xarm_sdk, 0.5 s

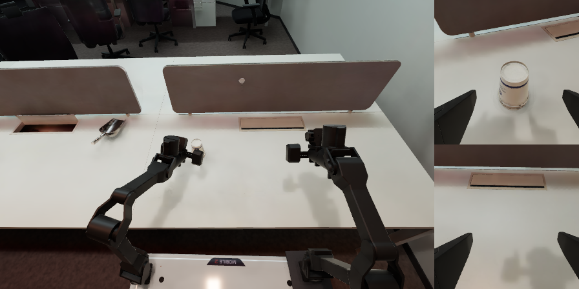R 358 -309 285, 76 0 -64, 1 -100 1, 86. L 469 154 159, 81 -27 -53, -32 -95 -1, 86. Camera -97 8 890, 62 2 -78, -1 -100 -3
right.set_servo_cartesian([358.1, -308.6, 285.1, 179.5, -49.9, 0.9])
right.set_gripper_position(848)
left.set_servo_cartesian([468.9, 153.8, 158.6, -179.4, -58.3, -19.0])
left.set_gripper_position(850)

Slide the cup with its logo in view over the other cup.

finish()
